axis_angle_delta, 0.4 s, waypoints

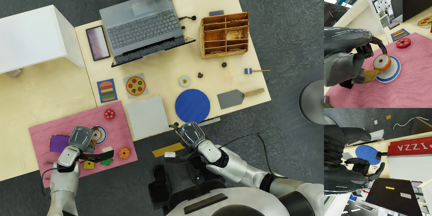R 279 -5 97, 18 30 -94, 94 22 25, 70, tips 23 94 133, 19 170 137, 2 107 74, -20 110 78, -39 109 74. L 400 348 36, -2 -5 -100, -92 39 0, 50, tips 55 -105 119, 62 -161 129, 28 -105 68, 7 -114 72, -12 -119 68. Camera 348 44 1263, 6 -2 -100, -34 -94 0

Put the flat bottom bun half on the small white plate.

right position: 0.0 0.0 0.1; rotation: -0.82 0.54 0.19 0.1; gripper: 7.3; thumb: 0.0 0.1 0.0; index: 0.0 0.0 0.0
left position: -0.1 -0.2 -1.3; rotation: -0.41 0.30 0.86 0.4; gripper: 5.8; thumb: 0.0 0.1 0.0; index: 0.0 0.0 0.0
